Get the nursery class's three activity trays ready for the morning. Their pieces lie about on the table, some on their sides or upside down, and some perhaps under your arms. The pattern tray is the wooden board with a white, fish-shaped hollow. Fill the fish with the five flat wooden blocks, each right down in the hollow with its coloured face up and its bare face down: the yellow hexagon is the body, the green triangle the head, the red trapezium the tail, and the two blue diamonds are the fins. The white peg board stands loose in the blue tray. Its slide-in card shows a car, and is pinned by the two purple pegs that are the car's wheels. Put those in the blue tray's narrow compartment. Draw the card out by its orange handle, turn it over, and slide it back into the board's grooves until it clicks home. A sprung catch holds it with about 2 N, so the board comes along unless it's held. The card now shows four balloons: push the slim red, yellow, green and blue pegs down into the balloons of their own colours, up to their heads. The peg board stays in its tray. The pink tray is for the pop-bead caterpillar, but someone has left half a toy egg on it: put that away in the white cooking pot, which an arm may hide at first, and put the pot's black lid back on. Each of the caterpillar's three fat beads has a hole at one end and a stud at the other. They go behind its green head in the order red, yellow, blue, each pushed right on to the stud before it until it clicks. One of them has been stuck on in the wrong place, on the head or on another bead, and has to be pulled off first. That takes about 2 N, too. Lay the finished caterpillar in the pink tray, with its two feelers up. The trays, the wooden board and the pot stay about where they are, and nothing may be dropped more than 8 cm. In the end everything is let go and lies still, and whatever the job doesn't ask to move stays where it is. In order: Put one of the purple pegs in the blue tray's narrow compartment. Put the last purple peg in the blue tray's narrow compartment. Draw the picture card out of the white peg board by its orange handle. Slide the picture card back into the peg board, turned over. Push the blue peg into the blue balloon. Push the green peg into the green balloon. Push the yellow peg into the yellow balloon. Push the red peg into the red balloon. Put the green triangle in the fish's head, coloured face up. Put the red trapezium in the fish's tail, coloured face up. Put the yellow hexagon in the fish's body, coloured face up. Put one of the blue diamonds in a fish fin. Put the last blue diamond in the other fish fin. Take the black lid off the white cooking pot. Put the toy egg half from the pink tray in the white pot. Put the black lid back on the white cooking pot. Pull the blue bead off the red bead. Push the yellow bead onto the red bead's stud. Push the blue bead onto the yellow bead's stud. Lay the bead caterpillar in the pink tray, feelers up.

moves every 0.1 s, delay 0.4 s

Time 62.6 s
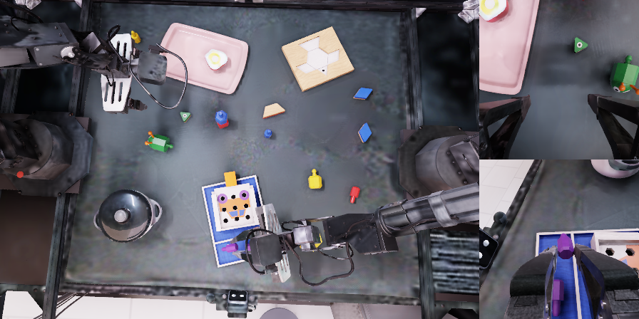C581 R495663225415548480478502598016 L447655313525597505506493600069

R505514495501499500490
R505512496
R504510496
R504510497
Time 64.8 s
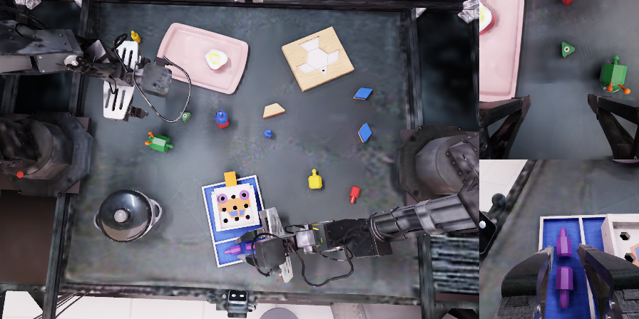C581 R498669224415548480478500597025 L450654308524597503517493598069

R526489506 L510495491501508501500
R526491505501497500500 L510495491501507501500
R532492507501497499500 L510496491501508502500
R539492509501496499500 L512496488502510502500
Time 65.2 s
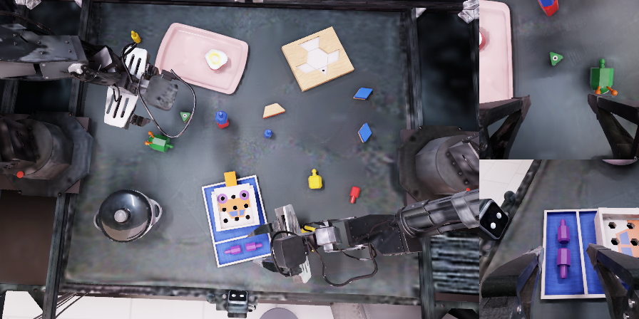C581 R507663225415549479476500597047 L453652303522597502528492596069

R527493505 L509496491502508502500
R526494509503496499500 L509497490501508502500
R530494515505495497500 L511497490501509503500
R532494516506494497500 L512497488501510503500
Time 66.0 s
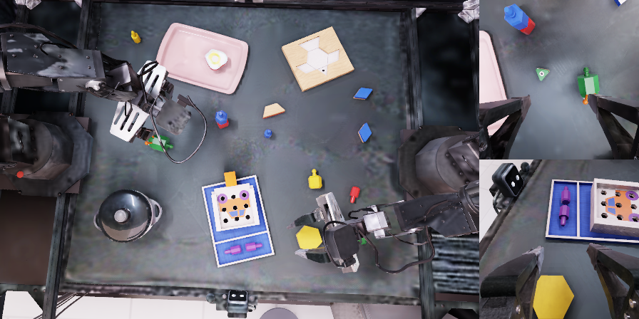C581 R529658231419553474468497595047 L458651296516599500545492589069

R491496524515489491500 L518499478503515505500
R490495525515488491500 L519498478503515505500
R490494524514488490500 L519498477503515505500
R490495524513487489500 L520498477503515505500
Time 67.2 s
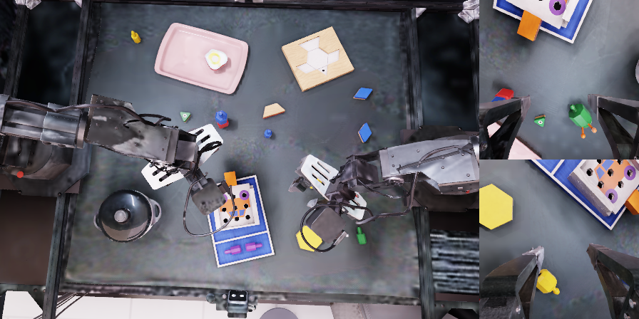C581 R531657254457587478422476558047 L474653273498600507582498557069

R492495522502483488500 L527497467506514502500
R493496521501483488500 L527498466505513501500
R494496515500489492500 L518497477503509500500
R494496515499489492500 L519499478503508500500
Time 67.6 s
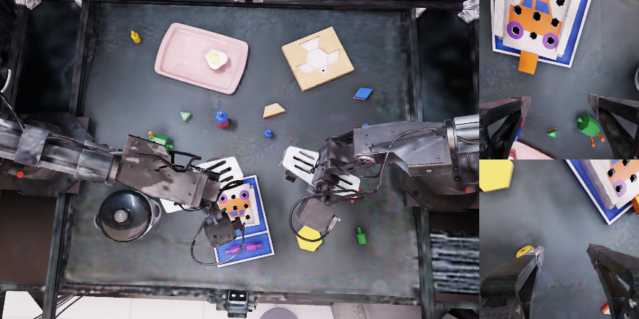C581 R530656261476594478409485538047 L481654262494599514591500542069

R493496516498486491500 L522501474504509500500
R494496513498490493500 L517499481503507499500
R491496514498490493500 L517501477502507499500
R486496514497486492500 L521503473502508499500
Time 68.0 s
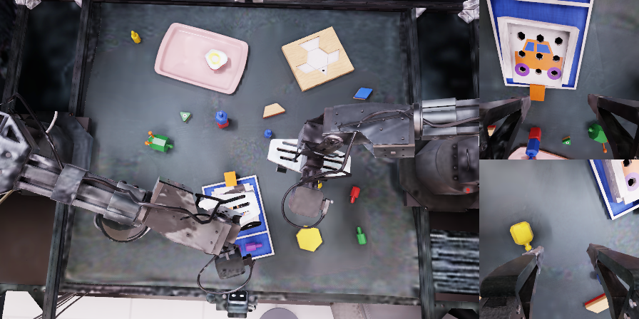C581 R529656266493597476402498520047 L488656252493598520596501529069

R489496512497489494500 L518501480502505498500
R479499507498491497500 L509495488501503498500
R467500502499491499500 L505490496
R463501500498491500500 L504491499
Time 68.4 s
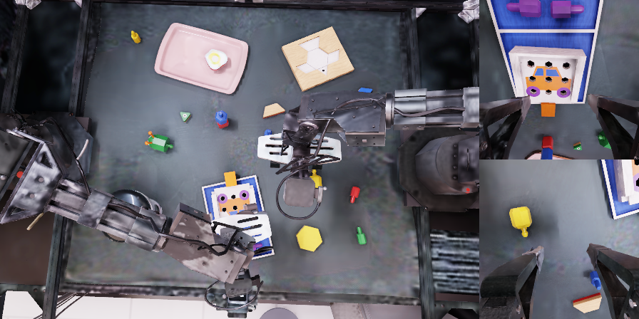C581 R527656270506596474400507504047 L494659244494597524598501521069

R460501494499492503500 L504491500
R458501491499494505500 L504490500
R459501490500495506500 L503491500
R470499491499496505500 L502493500
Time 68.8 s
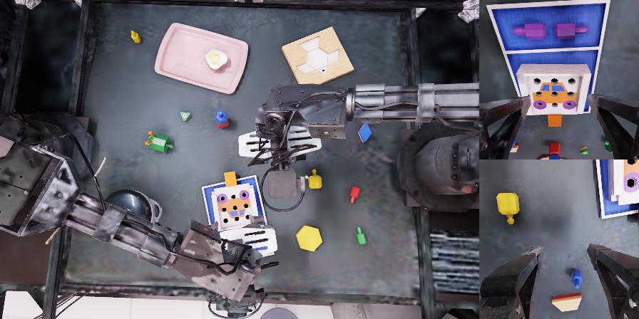C581 R520657273514595474401512493047 L496661240494596526598501518069

R474497494499497505500 L501493499
R475497495499497504500 L501495500
R476497495500497504500 L501495500
R479496495500498504500 L501497500
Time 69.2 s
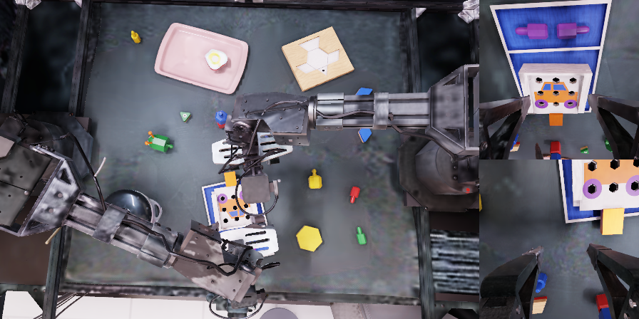C581 R507660270512596475401509487047 L497660240495596526598500518069

R484495496499498504500 L501498501
R486496496499498503500 L501498501
R487494498499499503500
R488494497499499503500
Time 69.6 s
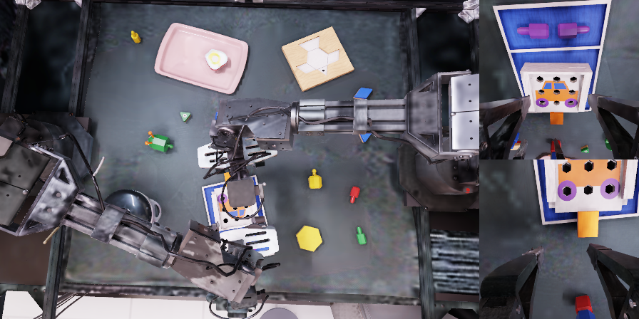C581 R500661269509596475401505484047 L497660240496596526598500518069

R490493497499499503500
R490494496499499503500
R490493497
R491493497
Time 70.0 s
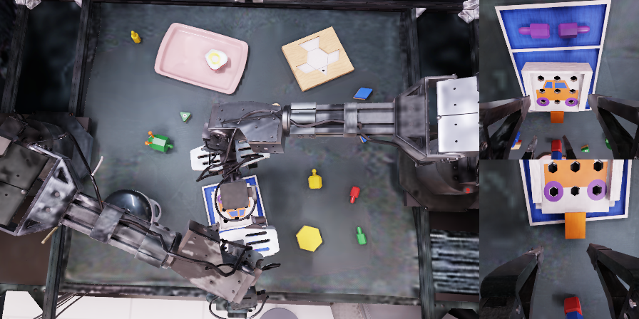C581 R496662268507597475401503484047 L497659240496596526598499517069

R494493498
R496492498
R496492498
R496493499
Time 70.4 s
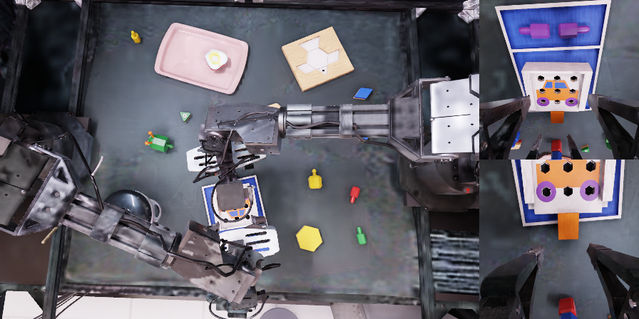C581 R494662268506597475401502483047 L497659240496596526598499517069

R497493498
R498495498
R498495499
R499496500
R500498499
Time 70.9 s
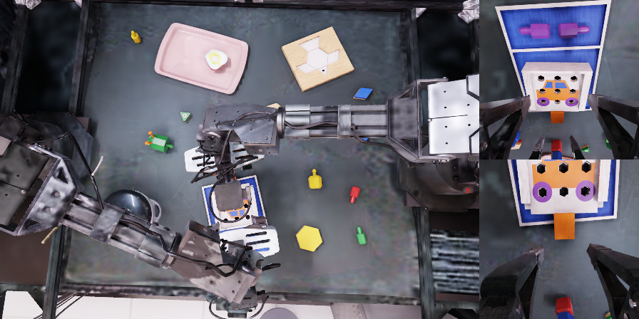C581 R493662268505597475401501483047 L497659240496596526598499517069

R499498501
R499498500
hold
R500498501
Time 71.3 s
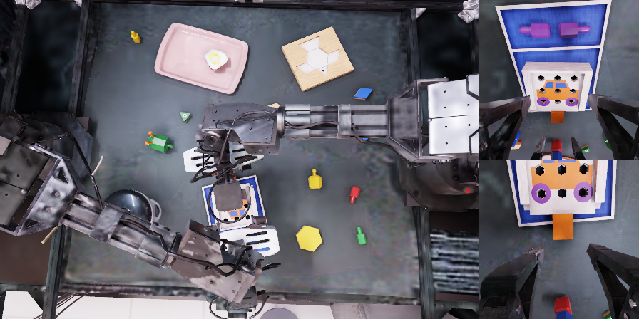C581 R493661267505597475401501483047 L497659240496596526598499517069

R500498500
hold
R499498501
hold
R499498500
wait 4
R502514498
R502526496
R504526496
R506524496
R507524497500500497500
R507522497500501497500 L500508503
R507518498500500496500 L501513505500501500500
R507515498500500496500 L501515506
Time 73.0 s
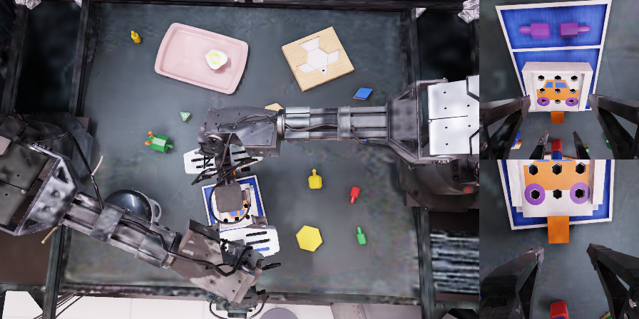C581 R492664267502597475402497483047 L497659240496596526598499517069

R507514499500500496500 L498517506
R506514500500500497500 L497518505
R506513499500500497500 L496517504
R505510499 L495516504502500503500
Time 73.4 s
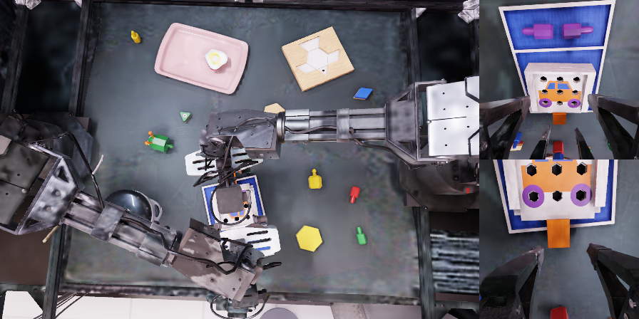C581 R492666266501597475401497483047 L499660240498597525599498517069

R503506500 L494516503502500503500
R502504500500500499492 L494517503
R501502500500500499492 L494517503
R501501500500500499484 L494516502
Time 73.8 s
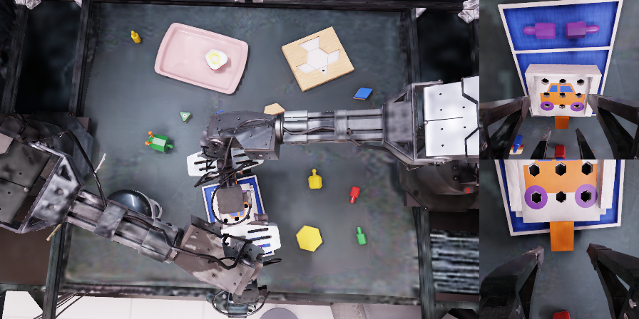C581 R493668266503597475401499483047 L499662241499597525599497517069

R499499500500500500484 L493516502
R499500501500500500484 L494513503
R499499500500500500484 L495512502
R500499500500500500484 L494511502
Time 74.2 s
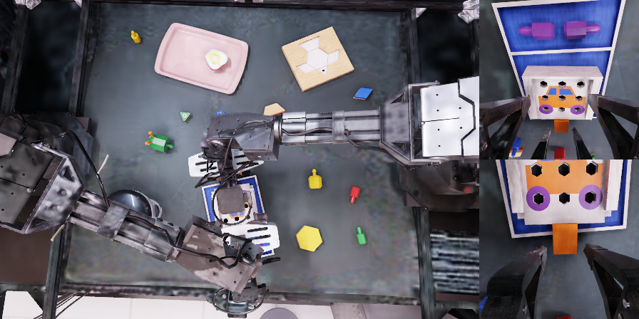C581 R493670266504597475401500483038 L499664241498597525599498516069

R499499500500500500492 L494510502
R499499500500500501492 L495509501
R498498500500500501492 L495510502
R499498501 L497507502
